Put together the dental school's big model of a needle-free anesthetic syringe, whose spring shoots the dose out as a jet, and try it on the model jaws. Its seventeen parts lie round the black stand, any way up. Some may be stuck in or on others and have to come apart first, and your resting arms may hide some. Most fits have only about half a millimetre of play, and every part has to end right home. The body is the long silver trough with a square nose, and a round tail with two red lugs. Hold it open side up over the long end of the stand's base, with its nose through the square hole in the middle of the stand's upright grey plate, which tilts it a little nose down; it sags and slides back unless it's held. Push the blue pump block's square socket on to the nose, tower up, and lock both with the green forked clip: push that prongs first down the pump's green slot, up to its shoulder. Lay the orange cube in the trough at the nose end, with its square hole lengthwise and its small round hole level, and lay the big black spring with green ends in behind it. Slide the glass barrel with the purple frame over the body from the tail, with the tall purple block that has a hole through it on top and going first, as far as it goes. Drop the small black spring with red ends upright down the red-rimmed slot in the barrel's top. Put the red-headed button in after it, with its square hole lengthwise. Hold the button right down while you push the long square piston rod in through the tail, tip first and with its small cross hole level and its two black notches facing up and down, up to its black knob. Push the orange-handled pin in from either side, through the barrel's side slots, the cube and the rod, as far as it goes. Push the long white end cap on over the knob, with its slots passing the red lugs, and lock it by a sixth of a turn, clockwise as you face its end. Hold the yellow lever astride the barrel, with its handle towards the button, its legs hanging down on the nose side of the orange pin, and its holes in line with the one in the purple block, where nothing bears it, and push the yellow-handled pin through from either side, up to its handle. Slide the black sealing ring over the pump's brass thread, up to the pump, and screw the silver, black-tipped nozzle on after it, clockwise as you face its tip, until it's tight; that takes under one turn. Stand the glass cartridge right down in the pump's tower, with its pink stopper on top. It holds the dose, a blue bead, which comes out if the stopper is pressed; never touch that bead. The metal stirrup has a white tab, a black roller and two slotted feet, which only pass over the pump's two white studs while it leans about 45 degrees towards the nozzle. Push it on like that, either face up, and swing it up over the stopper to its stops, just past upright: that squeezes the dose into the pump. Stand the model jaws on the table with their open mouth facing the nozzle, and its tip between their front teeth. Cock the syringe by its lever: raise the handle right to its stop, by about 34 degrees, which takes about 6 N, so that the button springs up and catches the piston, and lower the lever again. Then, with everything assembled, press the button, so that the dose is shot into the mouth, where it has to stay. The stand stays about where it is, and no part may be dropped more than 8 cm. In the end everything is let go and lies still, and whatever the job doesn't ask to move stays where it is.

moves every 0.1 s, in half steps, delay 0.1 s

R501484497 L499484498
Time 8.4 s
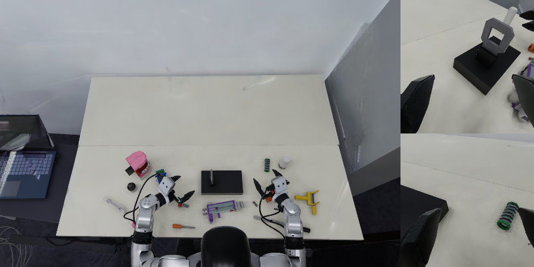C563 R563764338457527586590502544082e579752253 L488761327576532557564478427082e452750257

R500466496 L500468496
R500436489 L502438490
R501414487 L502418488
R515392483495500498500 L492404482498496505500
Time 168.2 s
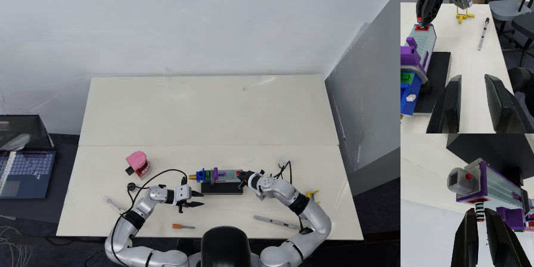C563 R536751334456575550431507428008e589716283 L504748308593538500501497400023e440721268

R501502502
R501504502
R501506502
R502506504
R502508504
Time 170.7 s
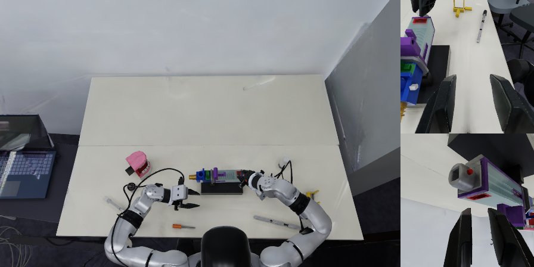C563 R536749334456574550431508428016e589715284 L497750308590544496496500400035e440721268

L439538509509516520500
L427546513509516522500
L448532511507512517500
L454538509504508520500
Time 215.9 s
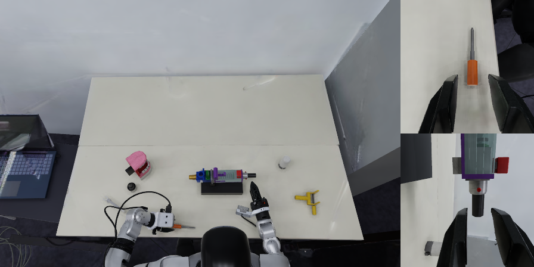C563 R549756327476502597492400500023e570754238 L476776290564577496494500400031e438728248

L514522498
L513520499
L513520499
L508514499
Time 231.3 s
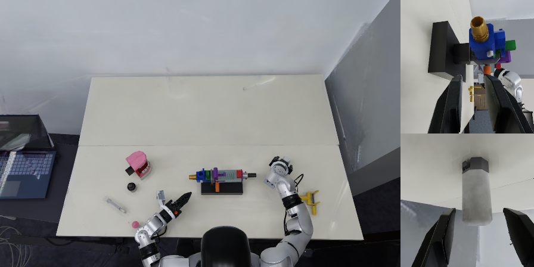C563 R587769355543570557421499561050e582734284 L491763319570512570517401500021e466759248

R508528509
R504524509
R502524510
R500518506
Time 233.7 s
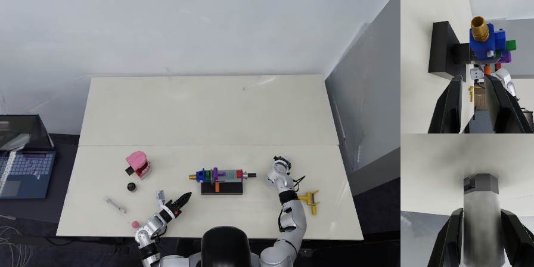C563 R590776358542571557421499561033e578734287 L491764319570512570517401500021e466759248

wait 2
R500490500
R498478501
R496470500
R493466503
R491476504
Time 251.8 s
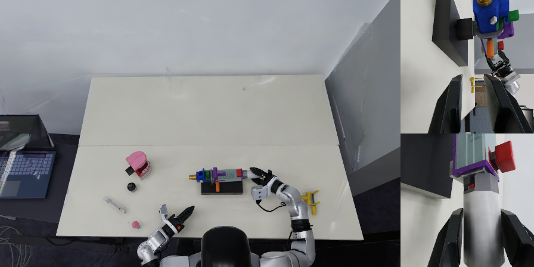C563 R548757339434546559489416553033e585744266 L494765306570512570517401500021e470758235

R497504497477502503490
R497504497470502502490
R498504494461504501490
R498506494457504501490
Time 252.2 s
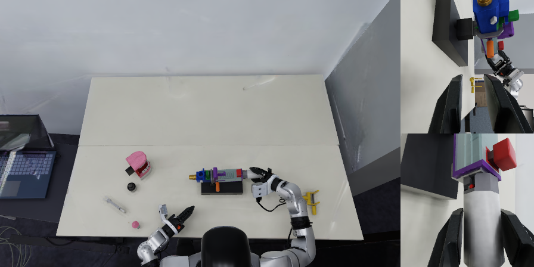C563 R548758338435555552490426566033e585742269 L494765306570512570517401500021e470758235

R497506493455506502490
R497506493455506502490
R497506493454506504490
R497506493454504504490
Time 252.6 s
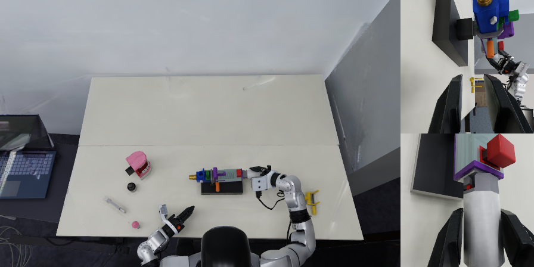C563 R549758338437568539492445583033e585739275 L494765306570512570517401500021e470758235

R497506493454504504490
R497506493455504502490
R497504493455504502490e498460536
R497504493455504502490e498456536
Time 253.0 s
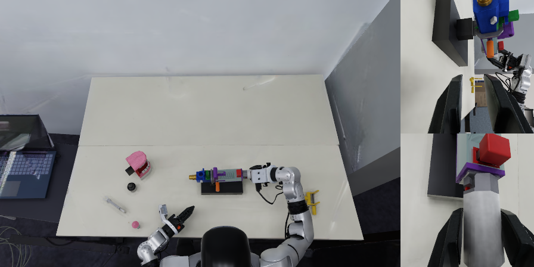C563 R549759337439576521494468595033e583735281 L494765306570512570517401500021e470758235

R496506491454506504490
R497504493460506504490
R497504493465504504490
R498502494473504503490
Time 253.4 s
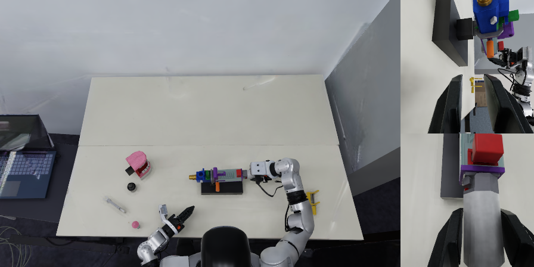C563 R549759336439579505497491600033e582729287 L494765306570512570517401500021e470758235

R498500494477502503490e493470518
R496500495479502502490e494468518
R496500495477502503490
R497502497484502503490
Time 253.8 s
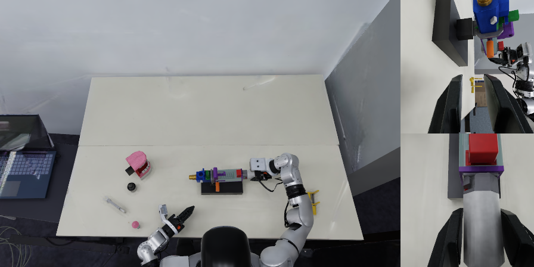C563 R549759335439579496498503600033e580725290 L494765306570512570517401500021e470758235

R497500497493500503490
hold
R497500497
R497500497
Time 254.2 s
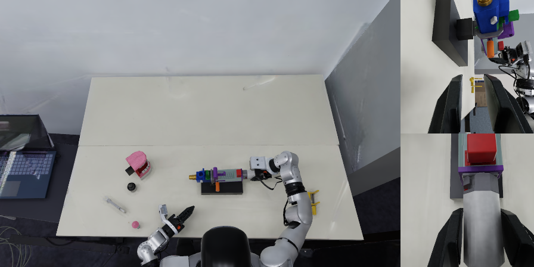C563 R549759335439579495498505600033e579724291 L494765306570512570517401500021e470758235

R497500497
R497500499
hold
hold
hold
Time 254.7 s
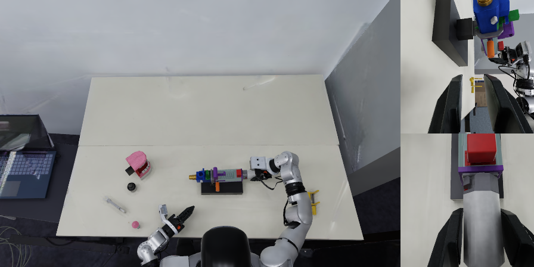C563 R549759335438578494498506600033e579724291 L494765306570512570517401500021e470758235

hold
R498500501500500500514
R500500500500500500508
R500500500500500500505
R510500502
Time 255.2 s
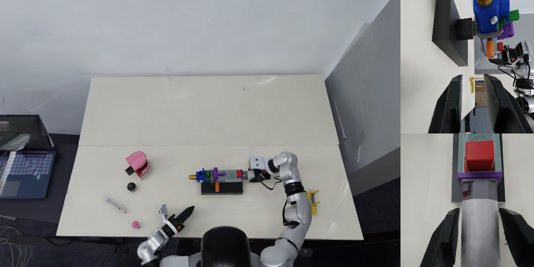C563 R547760335437578493498507600041e579724291 L494765306570512570517401500021e470758235

R508500503
R507500501
R505500502
hold
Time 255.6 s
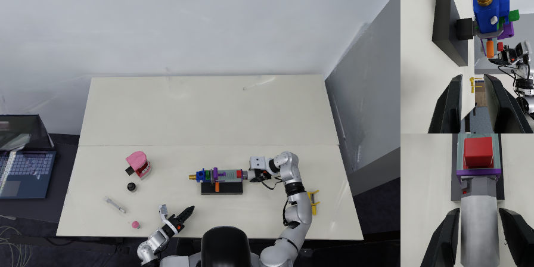C563 R548760335438578494498507600040e579724291 L494765306570512570517401500021e470758235

hold
hold
R496482502
R494466502
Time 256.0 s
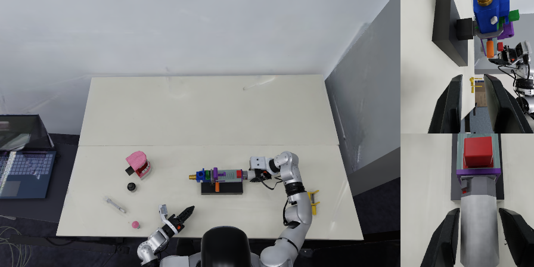C563 R548759336438578495498506600040e579723291 L494765306570512570517401500021e470758235

R492452501
R490446498
R510440487499504487500
R528438475500506474500
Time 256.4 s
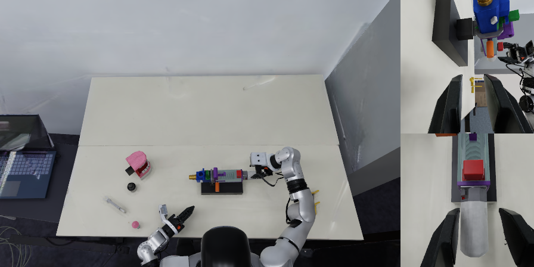C563 R549749336441580496499504600040e582716290 L494765306570512570517401500021e470758235

R571470463504510457500
R601504457506514448500
R619546458506514441500
R622570466505512439500e535484450
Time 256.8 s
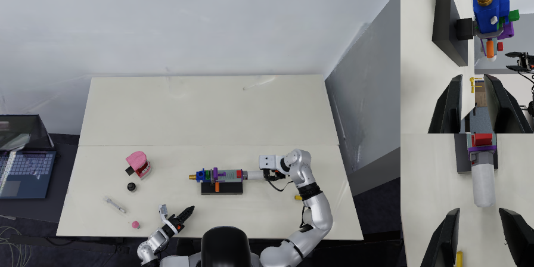C563 R566745330467594504508498600040e589708284 L494765306570512570517401500021e470758235

R616586472501508441500e524492464
R613590474498504444500
R596588475494500450500
R591578474496502454500
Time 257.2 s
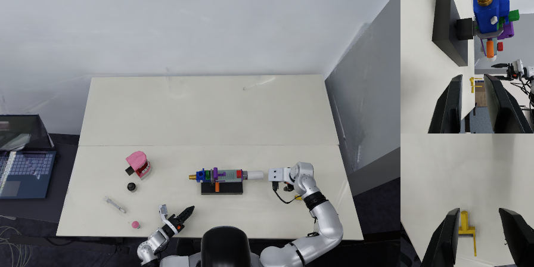C563 R585760325500600504510496599040e593708278 L494765306570512570517401500021e470758235

R573564478496502460500
R562556478498502464500
R546542481498502470500
R533536482499502477500
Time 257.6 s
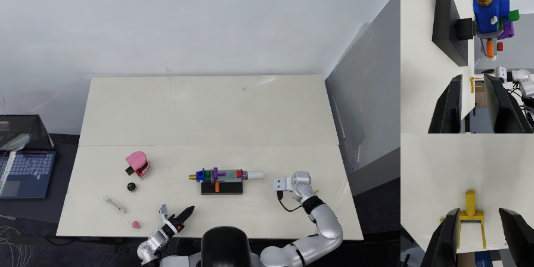C563 R595770321520598503509495599040e593710277 L494765306570512570517401500021e470758235

R519520490500502485500
R512512493501502491500
R507506495
R507506495
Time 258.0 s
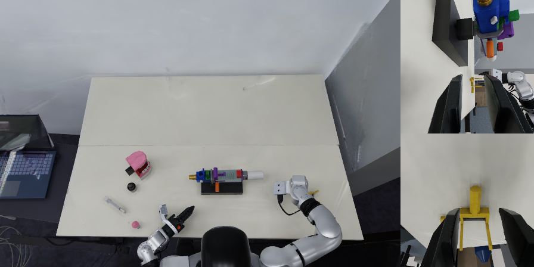C563 R596772320526597503509494599040e593711277 L494765306570512570517401500021e470758235

R507504497
R507504497
R506504498
R503502497
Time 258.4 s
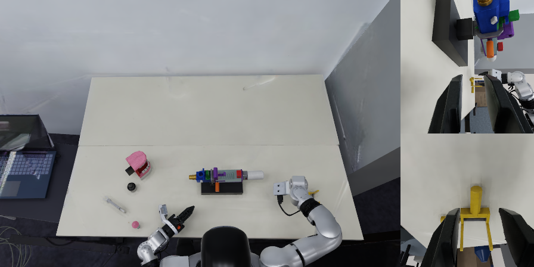C563 R597772319526596503509495599040e593712277 L494765306570512570517401500021e470758235

hold
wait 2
R503510501500500500493
R505518502500500500493
R506524504
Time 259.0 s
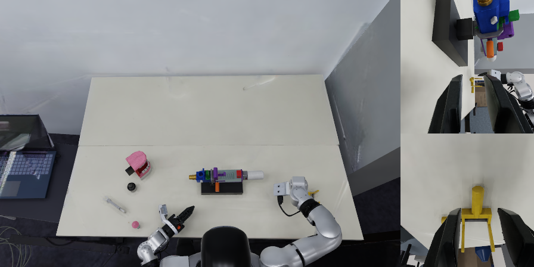C563 R597774319527596503509495599034e593712277 L494765306570512570517401500021e470758235

R505526502
R505526502
R504524500
R504520500
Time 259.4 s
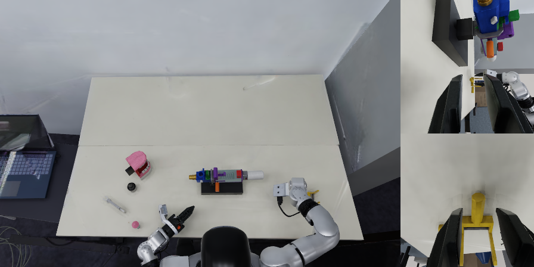C563 R598778320527596503509495599034e593715278 L494765306570512570517401500021e470758235

R503512501
R503512501
R502514499
R504518498
